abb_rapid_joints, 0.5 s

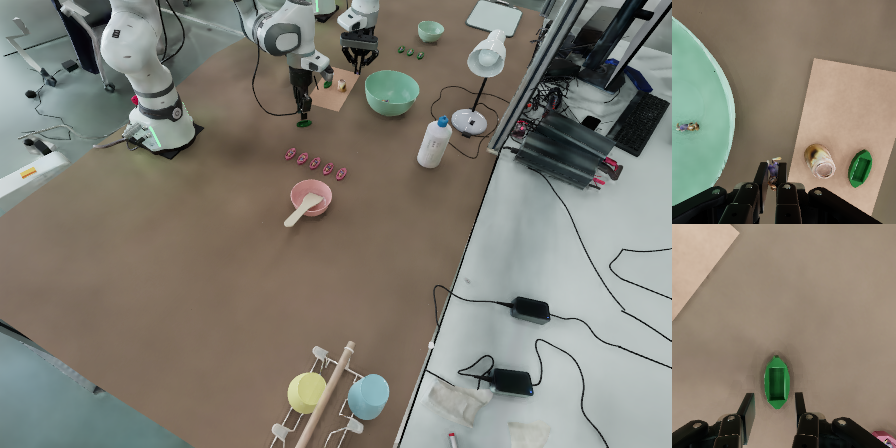R joints 30 11 11 -147 -23 156 15, 330 -238 49, 7 -10 -99, 75 -65 12, 37. L joints -35 35 -19 -97 15 128 12, 424 9 114, -1 2 -100, -95 -31 1, 11. Camera 861 -1142 883, -21 53 -82, 89 45 6
T_ROB_R: MoveAbsJ [30.4,10.8,11.1,-147.3,-23.0,155.8,14.5], vmax, fine, tool0;
T_ROB_R: g_MoveTo 37.1;
T_ROB_L: MoveAbsJ [-34.9,35.1,-19.3,-97.3,14.8,128.1,12.3], vmax, fine, tool0;
T_ROB_L: g_MoveTo 11.3;

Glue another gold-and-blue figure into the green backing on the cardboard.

T_ROB_R: g_MoveTo 37.0;
T_ROB_L: MoveAbsJ [-33.3,30.5,-22.6,-109.8,16.9,136.3,20.9], vmax, fine, tool0;
T_ROB_L: g_MoveTo 0.1;
